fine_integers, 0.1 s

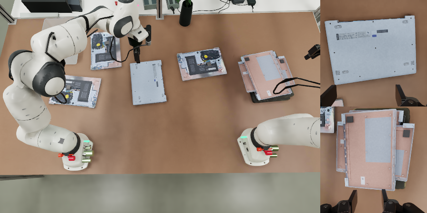R 375 -764 350, -5 21 -98, 19 -96 -22, 42. L 478 141 234, -21 0 -98, -98 -2 21, 89. Camera -151 20 1221, 31 0 -95, -3 -100 -1
37521,-76373,34996,-29094,-2921,374,4194,47784,14111,23358,21282,-20922,-2174,8857

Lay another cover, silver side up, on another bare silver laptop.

37858,-77438,35218,-28825,-2796,369,4171,47784,14111,23358,21285,-20923,-2150,8794
